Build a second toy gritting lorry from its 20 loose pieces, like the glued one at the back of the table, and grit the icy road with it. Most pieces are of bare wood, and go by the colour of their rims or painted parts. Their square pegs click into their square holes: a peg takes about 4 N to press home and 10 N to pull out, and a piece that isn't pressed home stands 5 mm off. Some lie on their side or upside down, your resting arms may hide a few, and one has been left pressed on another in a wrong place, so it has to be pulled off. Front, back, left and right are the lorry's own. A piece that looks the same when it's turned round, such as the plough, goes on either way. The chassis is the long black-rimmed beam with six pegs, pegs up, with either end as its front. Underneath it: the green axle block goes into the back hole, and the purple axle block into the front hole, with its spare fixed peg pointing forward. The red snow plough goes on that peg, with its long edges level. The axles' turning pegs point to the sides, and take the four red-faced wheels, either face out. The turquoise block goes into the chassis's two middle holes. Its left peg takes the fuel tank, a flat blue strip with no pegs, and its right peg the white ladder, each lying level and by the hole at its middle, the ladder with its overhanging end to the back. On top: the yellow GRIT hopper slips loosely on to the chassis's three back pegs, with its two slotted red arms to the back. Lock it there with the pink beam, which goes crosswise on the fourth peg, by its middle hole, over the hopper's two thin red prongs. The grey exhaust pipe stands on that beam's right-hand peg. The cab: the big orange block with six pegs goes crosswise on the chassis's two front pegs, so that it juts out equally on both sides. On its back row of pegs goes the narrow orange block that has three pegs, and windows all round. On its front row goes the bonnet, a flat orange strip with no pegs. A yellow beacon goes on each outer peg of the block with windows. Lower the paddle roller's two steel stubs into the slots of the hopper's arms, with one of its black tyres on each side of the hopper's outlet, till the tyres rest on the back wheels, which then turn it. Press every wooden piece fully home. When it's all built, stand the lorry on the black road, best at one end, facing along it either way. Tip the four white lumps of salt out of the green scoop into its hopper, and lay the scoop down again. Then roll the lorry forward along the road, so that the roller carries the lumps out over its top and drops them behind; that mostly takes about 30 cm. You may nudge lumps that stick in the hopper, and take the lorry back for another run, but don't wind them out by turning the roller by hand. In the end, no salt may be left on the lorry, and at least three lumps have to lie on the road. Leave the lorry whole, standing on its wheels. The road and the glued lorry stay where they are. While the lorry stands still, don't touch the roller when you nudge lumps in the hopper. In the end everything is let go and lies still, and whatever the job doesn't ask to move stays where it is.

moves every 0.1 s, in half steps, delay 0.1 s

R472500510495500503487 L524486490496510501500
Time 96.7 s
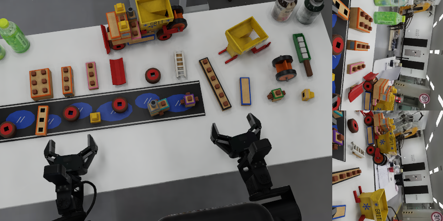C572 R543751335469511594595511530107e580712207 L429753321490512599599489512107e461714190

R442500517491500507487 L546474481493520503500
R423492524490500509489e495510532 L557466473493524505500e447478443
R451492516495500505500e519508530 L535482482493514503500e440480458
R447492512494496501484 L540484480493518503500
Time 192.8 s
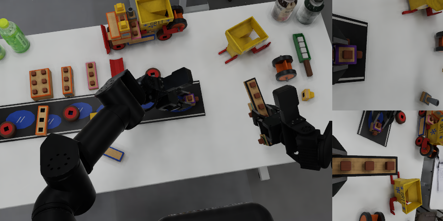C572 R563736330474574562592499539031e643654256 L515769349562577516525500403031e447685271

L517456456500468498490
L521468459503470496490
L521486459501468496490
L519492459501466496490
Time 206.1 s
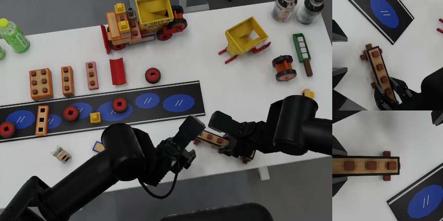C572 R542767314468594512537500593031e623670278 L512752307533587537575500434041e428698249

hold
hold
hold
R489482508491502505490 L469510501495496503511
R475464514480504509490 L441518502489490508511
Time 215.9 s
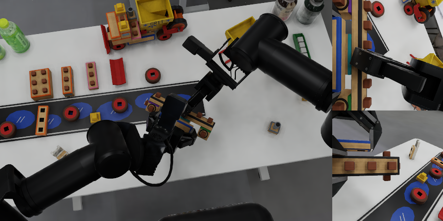C572 R509736329437561452530576557031e586664301 L506738323531577557589499454095e417687253

L504504503
L504504501
L505504497
L504502499
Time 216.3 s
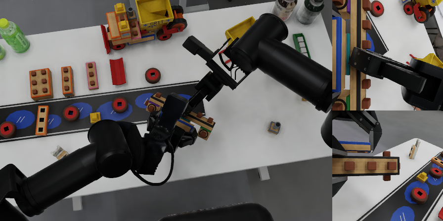C572 R510736329437561452530576557031e586664301 L507739324531576557589499454095e418687254

L504500503
L500500502
L498500502
L496502499
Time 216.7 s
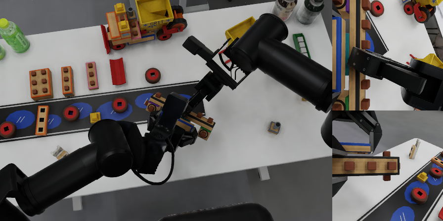C572 R510736329437561452530576557031e586664301 L507739324531577557589499454095e418687254

L498504498
L500504498
L502502500
hold
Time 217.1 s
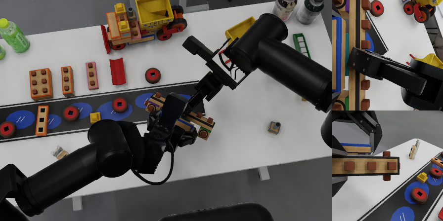C572 R509736329437561451530576557031e586664301 L507739324531576557589499454095e418687254

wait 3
L502504500
L504508503
L505512505
L507514505
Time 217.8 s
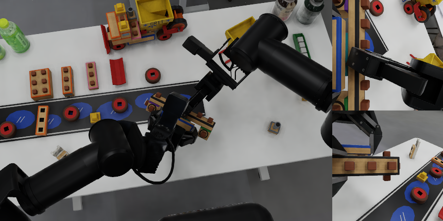C572 R510736329438561452531576557031e586664301 L507740325531576557589499454095e419688254

L507514505498500498490
R498498498 L506512503
R495496495 L502510500
R493496495 L500508498
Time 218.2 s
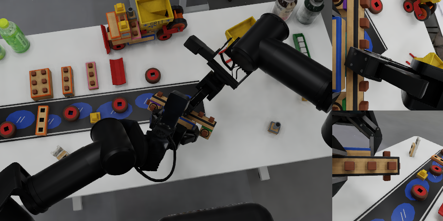C572 R511737330438562453532575558031e586664301 L508741326532576557588498453095e419688254

R493494495 L497502495
R493494493 L493498493
R493496495 L491492490
R494498497 L492490489
L495492493
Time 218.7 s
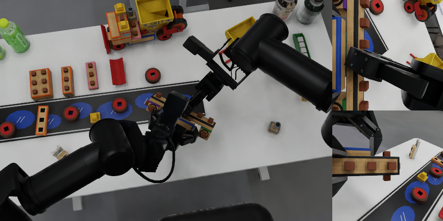C572 R510736329437561451530577557031e586664301 L507740325531576556589498454095e419688254

R504502503 L501496496
R504504503
R504504503
R504504503
R504504503
R504504503
R504502503
R504502503
R504502503
R504502503
R504502503
R504502503
R504502503 L500500500500500500514
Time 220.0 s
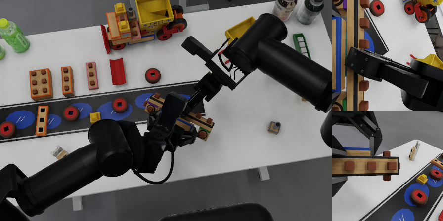C572 R509736328437560451530577557031e586664301 L507740324531576557589498454095e418688254

R504502503 L500500500500500500511
R504502503 L499496496500500500509
R496498497 L492496499
R495494493491512507490 L478478486500498502500
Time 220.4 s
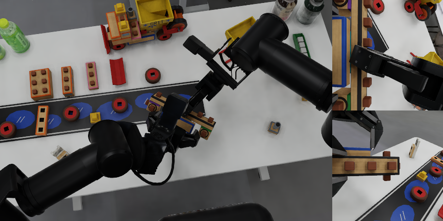C572 R510736329437562452531576557031e586664301 L508739323532576556588497453105e417687253

R495490493484524514490 L466462474498494502500
R503492494481530515490 L446476483492484499495
R503494492481530515490 L433498491484476497495
R502492490481530515490 L423510498482472499491
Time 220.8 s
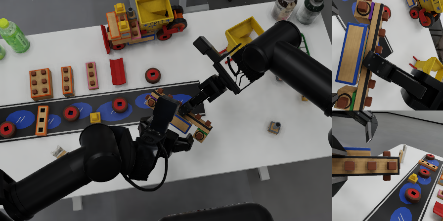C572 R509734329423549459532585542031e593669297 L499735318528580553592492462101e412685249

R501494492483530515490 L427512498484474499494
R501492492483528515490 L425514500482474501492
R501492492481528515490 L423514498482472501494
R501492492481530517490 L423512501482472499492
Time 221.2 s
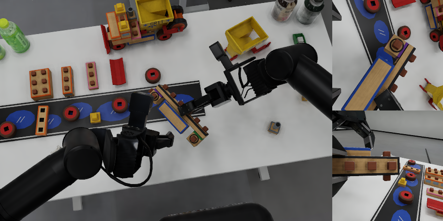C572 R509731328411536472530592524031e602675290 L486737316521586546597487480092e407683244

R504494490481530515490 L423514498482472499494
R504496488481530515490 L423514500482472501492e484496475
R502494490483530515490 L425514498482472499494e486496475
R502496488483528515490 L425514498482472499492
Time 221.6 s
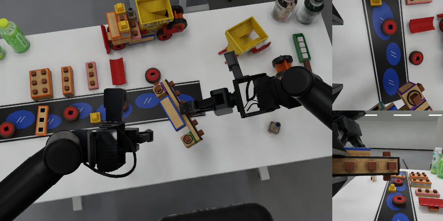C572 R509729328404524488523597509031e610681282 L475739315516591537599484497084e403681240

R502496486481528515490 L422514495482472501495
R502496488481528515490e530532440 L424512496482472501492
R502494486481528515490e526530439 L421514497482472501494
R500492488481530517490 L421514497482472499492
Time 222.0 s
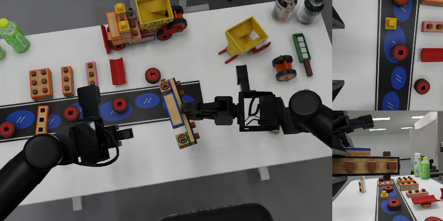C572 R509727327401512509511599491031e617686270 L460741313512596526596483520074e400679236

R500494486483528515490 L424512496482472499494
R500494486481528515490 L422512495480472501492
R500492488481528515490 L424512496480472501494
R500494486483528515490 L423512498482472501492
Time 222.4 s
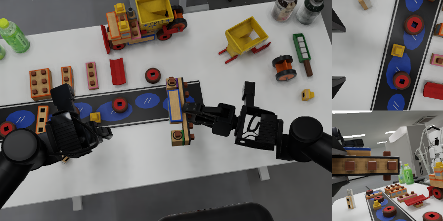C572 R509726327405504530497597478031e622690259 L447744310510599513590485540065e398676234

R500492486483528517490 L423510498482472501494
R498492486481528517490 L421510497482472501492
R498490486481528517490 L421508497482472499494
R496488485483526515490 L428508496484474499492e491478505
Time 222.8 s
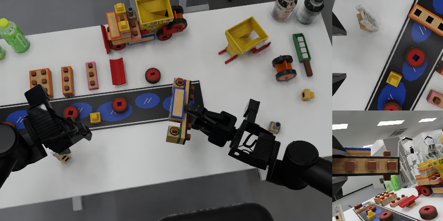C572 R510724326413499550480593468031e623693251 L434746309511599501581491558056e396674234

R496490487488522514490 L438506498488480502494e491478507
R495490491490516513490 L447506499489484502500
R495494493493508507490 L467502501494490501500
R497492495495508505490 L472502499494492501495
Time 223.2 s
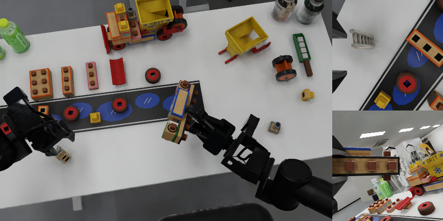C572 R510724325420497560470589464031e622696245 L425747308512599495574495567050e395671234

R499492496495510505490 L472502497494492501495
R495492493495508507490 L472504499493490503500
R497492495497506508490e489514480 L476502500494492501500e497484508
R496492497497506506490e489512480 L480502501496492501500e494482509
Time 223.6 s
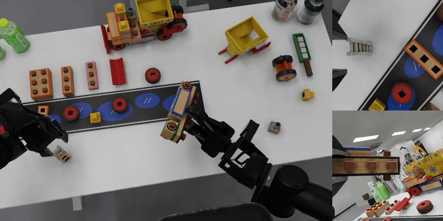C572 R510723325424497565465586464031e621697242 L422748307513599491571497571046e395671235

R497494495497506506490 L473500502495494503500
R497494495497506506490 L476500500496494501500
R498494498497506504490 L480502501498494502500
R496494497 L486500500
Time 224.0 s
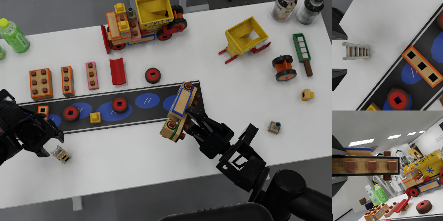C572 R511723324427497568462585463031e620699240 L419748307513598489568499573046e395669236

R496494497 L490500500
R496496497 L490500500
R496496497 L492500501
R496496497 L492500501
R498496498 L492500501
L494500501
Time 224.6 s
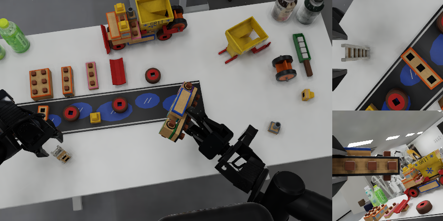C572 R510722324428497569461584463031e620699239 L418748307513598489567499574046e395669236

L496500501
hold
hold
hold
